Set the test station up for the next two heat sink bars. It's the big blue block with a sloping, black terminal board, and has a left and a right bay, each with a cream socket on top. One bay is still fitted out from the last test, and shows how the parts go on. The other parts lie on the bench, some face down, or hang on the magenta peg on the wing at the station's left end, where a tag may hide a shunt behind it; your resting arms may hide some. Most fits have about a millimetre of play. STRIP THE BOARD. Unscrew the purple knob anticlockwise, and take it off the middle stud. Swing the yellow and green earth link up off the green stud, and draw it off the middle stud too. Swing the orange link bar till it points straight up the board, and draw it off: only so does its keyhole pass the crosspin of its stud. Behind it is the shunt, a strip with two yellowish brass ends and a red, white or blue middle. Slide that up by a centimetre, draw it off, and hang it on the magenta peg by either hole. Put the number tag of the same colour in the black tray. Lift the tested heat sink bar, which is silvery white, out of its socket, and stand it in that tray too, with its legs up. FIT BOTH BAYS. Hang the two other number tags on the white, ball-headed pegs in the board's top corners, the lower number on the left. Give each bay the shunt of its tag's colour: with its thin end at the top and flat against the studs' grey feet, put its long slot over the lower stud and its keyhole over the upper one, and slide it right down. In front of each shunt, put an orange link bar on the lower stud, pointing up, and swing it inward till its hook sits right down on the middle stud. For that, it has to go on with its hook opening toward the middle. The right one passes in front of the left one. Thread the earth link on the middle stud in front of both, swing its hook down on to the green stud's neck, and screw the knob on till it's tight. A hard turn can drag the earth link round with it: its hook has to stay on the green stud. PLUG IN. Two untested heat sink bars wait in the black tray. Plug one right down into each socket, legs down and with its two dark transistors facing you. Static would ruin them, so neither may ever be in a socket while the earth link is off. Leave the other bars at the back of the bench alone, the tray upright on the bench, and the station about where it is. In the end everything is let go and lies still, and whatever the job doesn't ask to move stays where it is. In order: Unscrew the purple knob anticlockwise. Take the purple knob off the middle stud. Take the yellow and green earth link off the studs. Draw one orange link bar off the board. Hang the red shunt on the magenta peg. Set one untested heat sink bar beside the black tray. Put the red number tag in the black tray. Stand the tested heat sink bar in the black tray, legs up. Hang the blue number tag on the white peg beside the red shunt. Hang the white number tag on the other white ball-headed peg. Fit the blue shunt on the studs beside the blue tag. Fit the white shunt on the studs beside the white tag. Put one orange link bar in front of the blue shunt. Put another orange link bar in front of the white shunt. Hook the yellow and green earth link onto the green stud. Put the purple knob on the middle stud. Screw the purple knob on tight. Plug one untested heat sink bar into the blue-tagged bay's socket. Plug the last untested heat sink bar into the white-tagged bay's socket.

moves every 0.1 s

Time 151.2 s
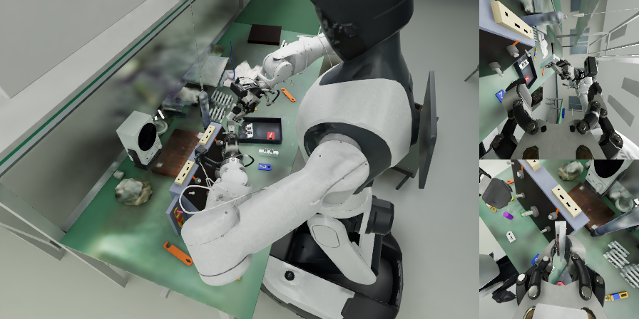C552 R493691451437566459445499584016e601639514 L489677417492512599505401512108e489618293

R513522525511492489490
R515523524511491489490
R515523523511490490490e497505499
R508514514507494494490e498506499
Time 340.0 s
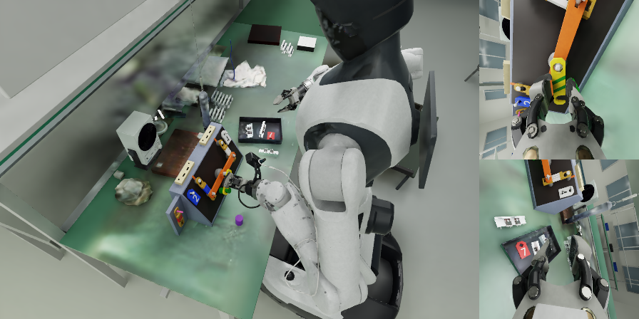C552 R537702479416534458450423539036e658647478 L485723396428544554560579514025e558679289

L497501501
L497501501
L497501500
L498501500
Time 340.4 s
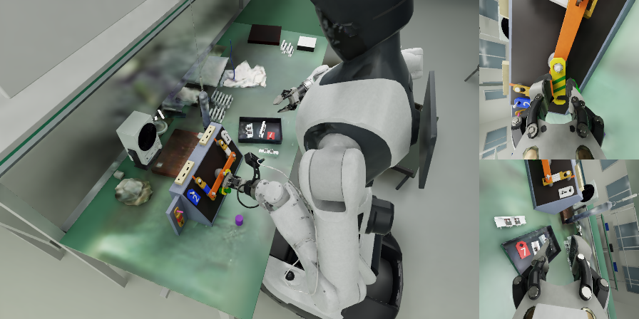C552 R537702479416534458450423539036e658647478 L484723396428544554560579514025e557679289

L498501500
L497501501
L497501501
L497501501
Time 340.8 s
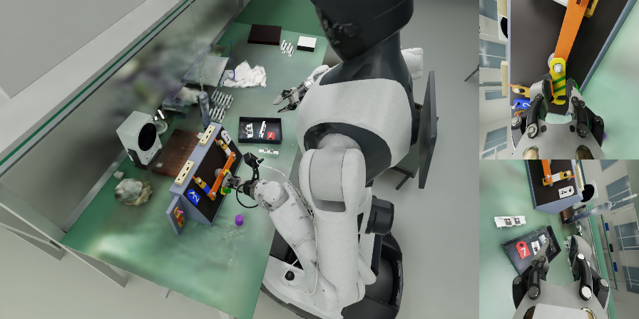C552 R537702479416534458450423539036e658647478 L483724397428544554559579514025e557680290

L497501500
L497501500
L497501501
L497501501
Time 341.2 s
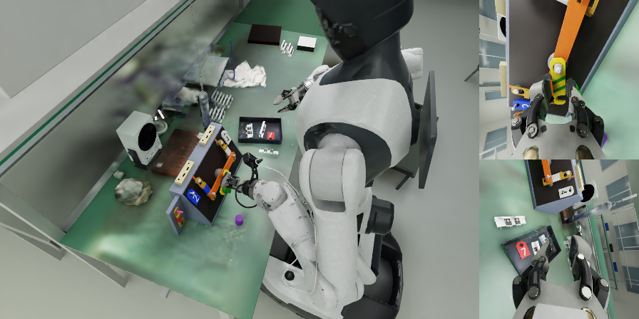C552 R537702479416534458450423539036e658647478 L483724397428544554560579514025e556680290

L498501500
L498501500
L497501501
L498500501
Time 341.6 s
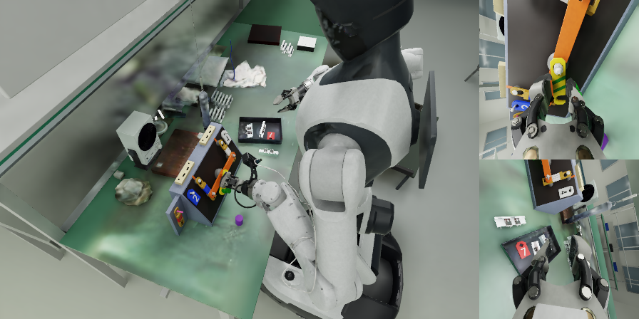C552 R537702479416534458450423539036e658647478 L482725397428544554560579514025e556680291

hold
hold
hold
hold
L500499499
hold
L499500500
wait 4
L500501500504498499490
L501501500507496498490
L502502500509494497490
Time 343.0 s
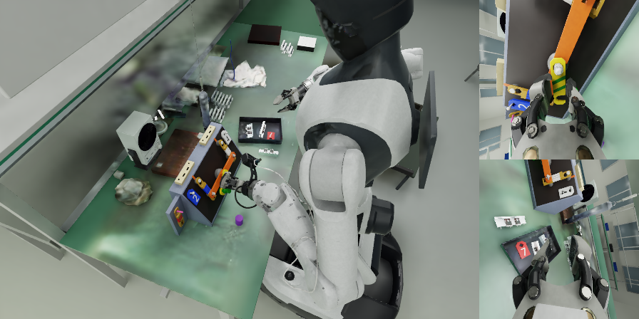C552 R537702479416534458450423539036e658647478 L482725397428543554560577519025e557680291

L502502501511493496490
L502502501512493496490
L502502501512493496490
L502502501511493496490
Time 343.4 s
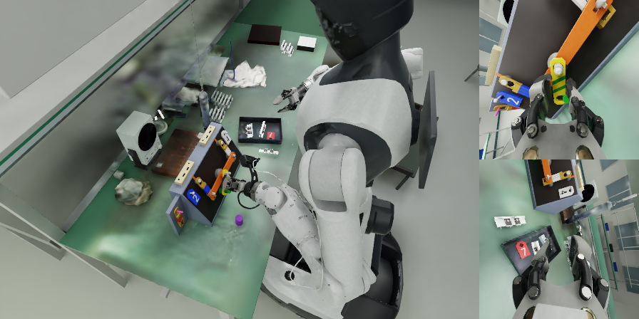C552 R537702479416534458450423539036e658647478 L483726398425538553562567540025e562681294

L502502502510494496490
L502501502509495497490
L502501501508495498490
L502501501507495498490
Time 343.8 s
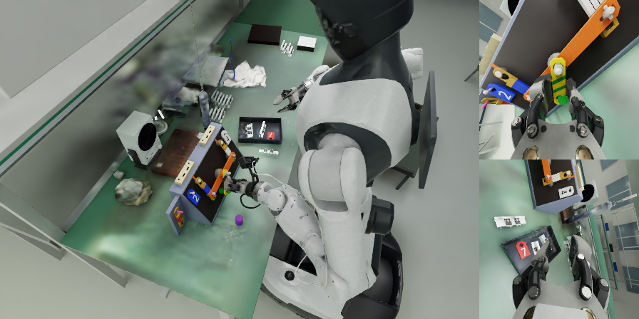C552 R537702479416534458450423539036e658647478 L484727398422535552561559552025e566682297

L501501501506496498490
L501501501505497498490
L501500501504497498490
L501500501504498499490
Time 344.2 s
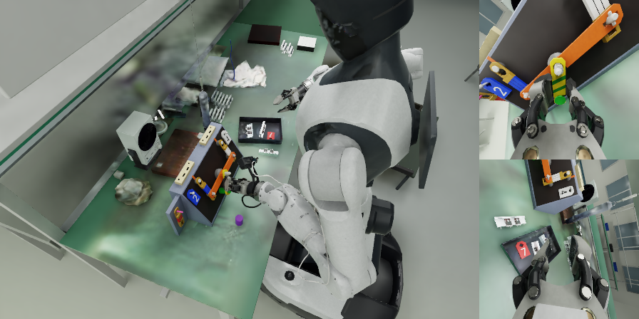C552 R537702479416534458450423539036e658647478 L484727399421533551561554559025e567683298

L501500501504498499490
hold
hold
hold
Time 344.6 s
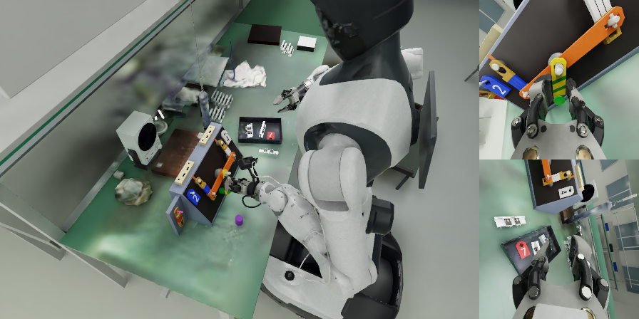C552 R537702479416534458450423539036e658647478 L484727399420533551560552561025e568683299

hold
L501500501500500500514
L501500501500500500513
L501500501500500499510
hold
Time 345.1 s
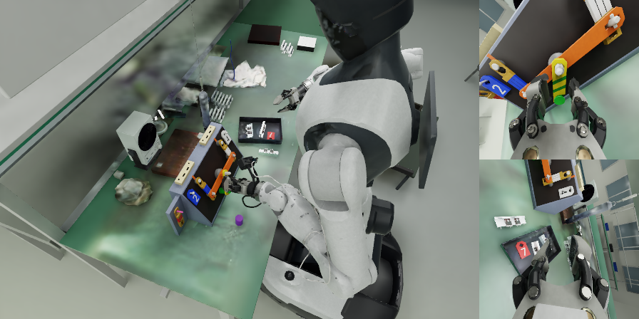C552 R537702479416534458450423539036e658647478 L484727399420533551560552561037e568683299

hold
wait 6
L504498498
L509496497
L514493495
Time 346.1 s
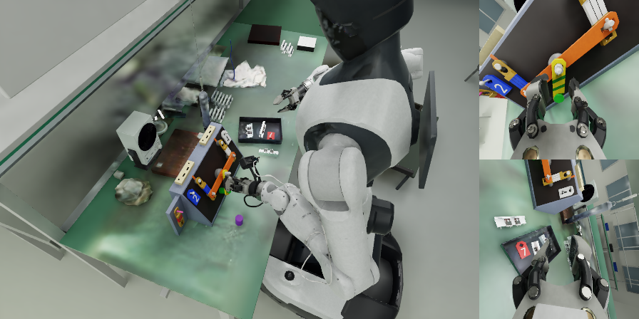C552 R537702479416534458450423539036e658647478 L486726398420533551560552561037e569681297

L517491493
L517492486500499493511
L516495479501499485511
L512494471501499484507
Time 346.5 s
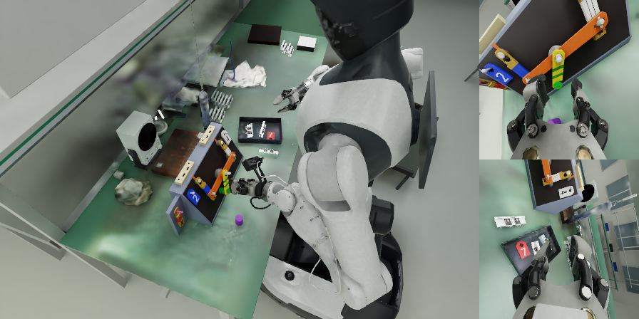C552 R537702479416534458450423539036e658647478 L493723392425544550566542562047e573676291

L511494466500498486500
L508496472500498490500
L506502473500498488500
L506508469499497484500
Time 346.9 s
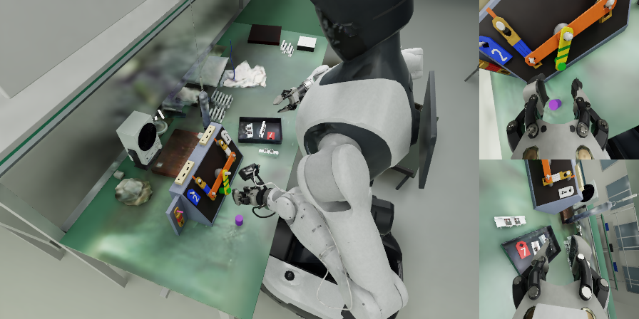C552 R537702479416534458450423539036e658647478 L497724381434558548571527564047e574667282

L503510467499497484500
L501511471499497485500
L498507481498498491500
L497508486499497493500
